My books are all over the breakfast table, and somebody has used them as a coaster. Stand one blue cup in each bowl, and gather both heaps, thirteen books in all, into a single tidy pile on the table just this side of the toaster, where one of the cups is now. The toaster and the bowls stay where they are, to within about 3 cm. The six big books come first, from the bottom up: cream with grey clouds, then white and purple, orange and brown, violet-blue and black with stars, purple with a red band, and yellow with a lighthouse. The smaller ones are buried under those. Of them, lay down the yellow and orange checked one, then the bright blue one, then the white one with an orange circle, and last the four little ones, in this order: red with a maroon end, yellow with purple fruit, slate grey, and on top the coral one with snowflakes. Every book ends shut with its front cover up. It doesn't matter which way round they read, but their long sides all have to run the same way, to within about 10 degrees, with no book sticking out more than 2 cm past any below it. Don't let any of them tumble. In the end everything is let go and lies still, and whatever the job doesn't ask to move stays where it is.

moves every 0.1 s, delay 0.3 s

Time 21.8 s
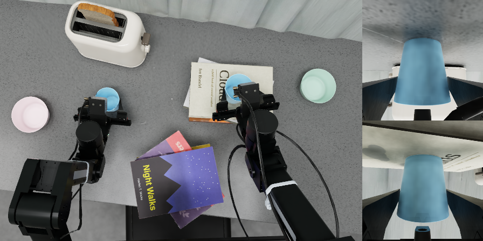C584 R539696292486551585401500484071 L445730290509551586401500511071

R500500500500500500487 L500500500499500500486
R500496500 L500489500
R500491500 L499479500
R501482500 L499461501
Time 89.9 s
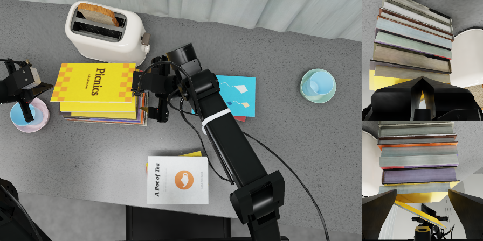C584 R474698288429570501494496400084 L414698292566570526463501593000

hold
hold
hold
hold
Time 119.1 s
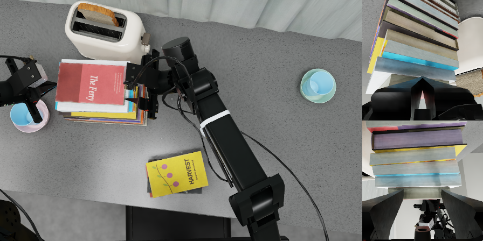C584 R466687289416554500495492400061 L421688291562572532454500589000

R513486504 L490486500
R506485503503500501500 L497488498
R501489503504499502500 L503494497
R499494503504499501500 L503498497
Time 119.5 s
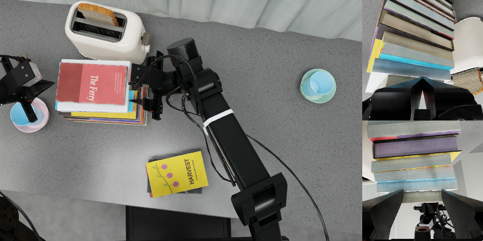C584 R470687288417555499494489401061 L417685292563571533454500589000

R499496503503500501500 L503498498
R499496503 L503498498
R499496503 L503498498
R499497502 L503498499
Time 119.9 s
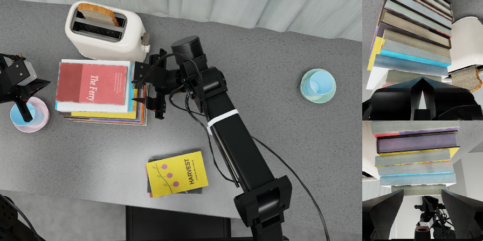C584 R471685289416555499495491401061 L417684292563571532454501589000

R499498502 L502498499
hold
hold
hold
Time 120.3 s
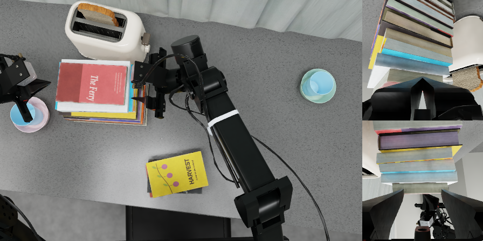C584 R470684289416554500495493400061 L418684292564570532454502589000

R500491500 L500490499
R500482499 L500480499
R507470490500499499500 L507469489501501500500
R514463482499498498500 L513464479
R527485471499496497500 L526484464500504500500
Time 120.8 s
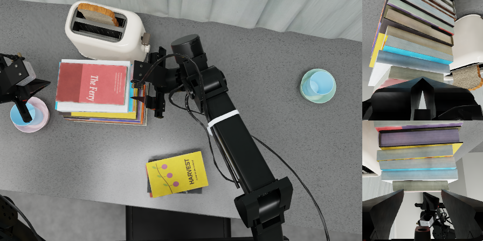C584 R470681289416554501495493400061 L418680292564570532454501589000

R538512463500494496500 L536508454500507500500
R543532460500493495500 L540528452500508501500
R541533461501493495500 L538531455503508502500
R539530461504493497500 L537529457504508502500
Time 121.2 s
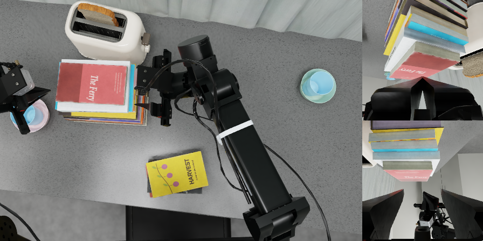C584 R479675279418557497499492400061 L428675278567569527458504591000

R539530461506493497500 L536530457504507502500
R539530462506492497500 L536531456503507502500
R539530462506492496500 L537530456503507502500
R540532461505493496500 L537530457502506502500
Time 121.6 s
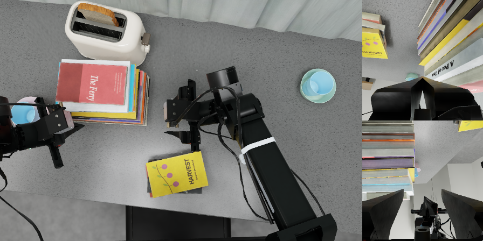C584 R495687264422561491506493400061 L444687259570569520469504595000

R541533461504493495500 L537531457502506502500
R540532461503493495500 L536531457502506502500
R540532460502493495500 L536531458503506502500
R532536467501494496500 L528536469503504502500
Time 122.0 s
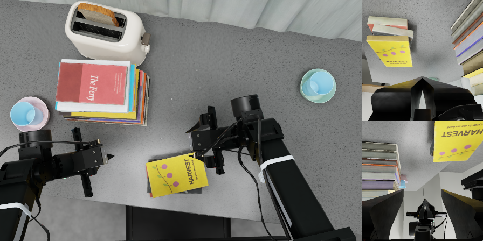C584 R510699249425565488514497401061 L460699240572569513479503598000

R524541474501494497500 L521540480503501501500
R513536485501496499500 L510535494503499501500
R506529492 L504527502503499501500
R501515497 L500514507504498501500
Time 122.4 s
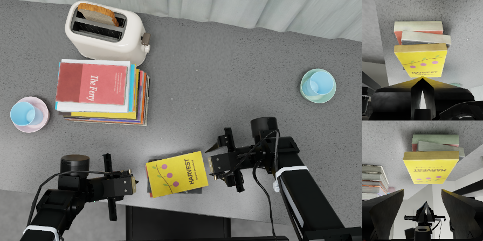C584 R522713238429569485520499402061 L473713224572569506488504599000

R501506496 L499505505503499502500
R501501496 L499500505
R501500495 L498501503
R501500495 L498501502
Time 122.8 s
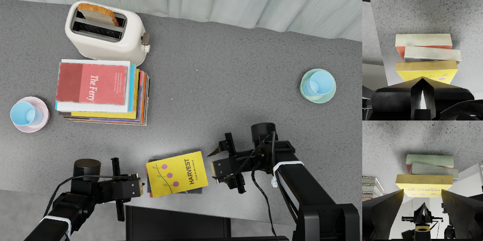C584 R524720237430570485522501402061 L474720224572569508487502599000

R501500495 L498501502
R500500496 L498500502
R500500497
hold
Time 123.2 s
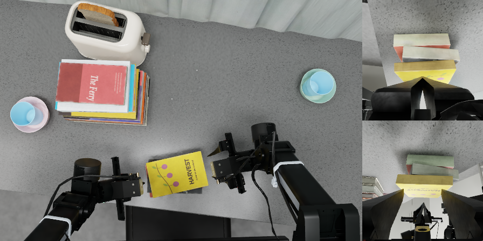C584 R524720236430569484522500402061 L474720225571570508487501599000

hold
hold
hold
R499509501 L502509502501499499500
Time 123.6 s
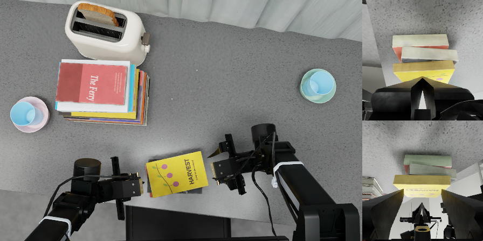C584 R524720236430569484522499402061 L474720225571570509487501599000

R497519502501500500500 L503518504
R493522501 L507520503
R490519500 L510517503
R487509499500500502500 L513508503501501498500
R486501497499500504500 L514500504501502497500
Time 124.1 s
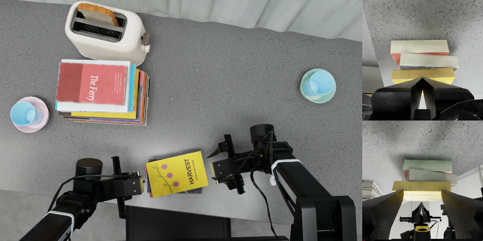C584 R523725235430569484522499402061 L474725226571570510486501599000

R483491495497500508500 L516490504503504493500
R478485491495499512500 L521482505505506489500
R478469490495499512500 L520466503504506488500
R478454489495499513500 L520451501503506488500
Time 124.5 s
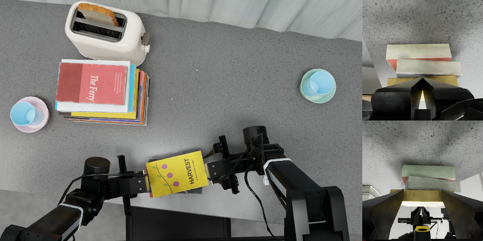C584 R521728235430570484522500402061 L477728226571570509486501599000

R478440490495499513500 L519438500502507488500
R478436489494499513500 L519433498502507488500
R478433489494499513500 L519431497502507488500
R478433489494499513500 L519431496502507488500
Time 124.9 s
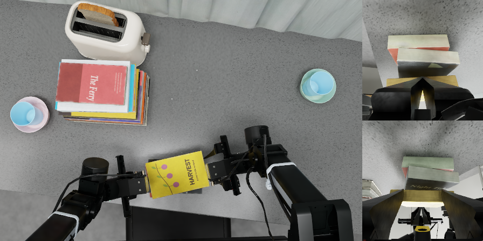C584 R521719235431570484521499402061 L477718226570570510486501599000

R477433491495499513500 L518431497502507488500
R476432493495499514500 L517431497502507488500
R466434504496500515500 L508434508502505487500
R456436514496501517500 L500436518502504485500
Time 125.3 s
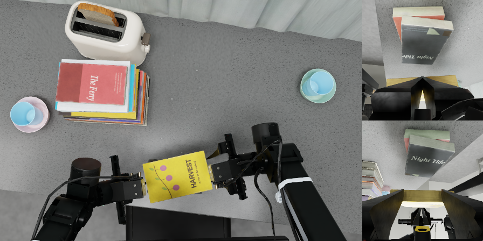C584 R521700235431570484521499402061 L477699226570570510486500599000

R444447526497503519500 L489448532502502484500
R437456532496503521500 L484459539501500483500
R433462535496502522500 L481466543501499483500
R433461534496502522500 L482466544501499482500
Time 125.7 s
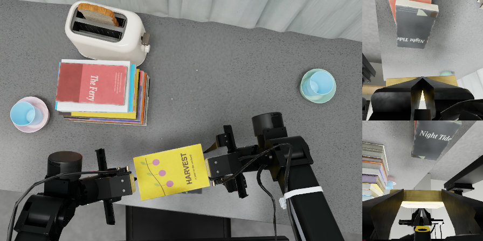C584 R514684242430570487519500402061 L470682235571570514481500598000

R433461534495501521500 L483466545501498482500
R432461533494500520500 L484467544500498482500
R432463532495500520500 L486467544500498482500
R433463531496500519500 L487468544500497482500
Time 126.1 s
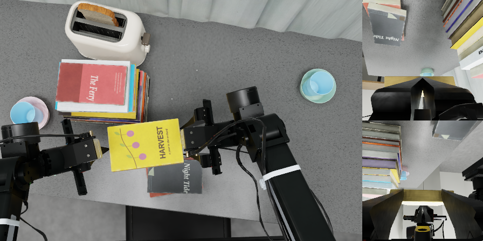C584 R498679258424564491510498401061 L453677255571568521471500596000

R432462531498499519500 L489468544500497482500
R432463531500499518500 L491468544499497481500
R435471528502498517500 L494476543500498481500
R436479526503498516500 L497484542500499482500
